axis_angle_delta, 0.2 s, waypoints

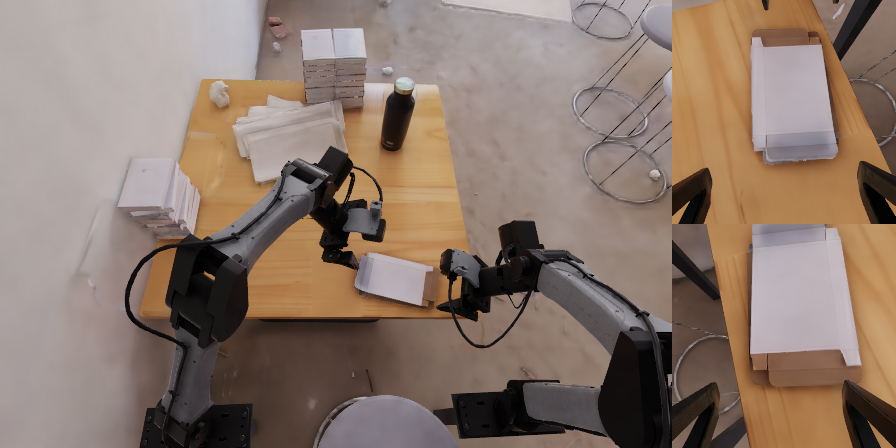R 244 -212 60, 13 63 -76, 95 -30 -9, 84. L 335 -27 108, -19 -55 -81, -95 31 2, 97. Camera -5 48 818, 49 -3 -87, -4 -100 1

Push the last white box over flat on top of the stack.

right position: 1.7 -0.5 2.8; rotation: 0.36 -0.93 0.11 6.8; gripper: 9.8
left position: 0.0 0.0 0.0; rotation: 0.00 0.30 -0.95 0.3; gripper: 9.8
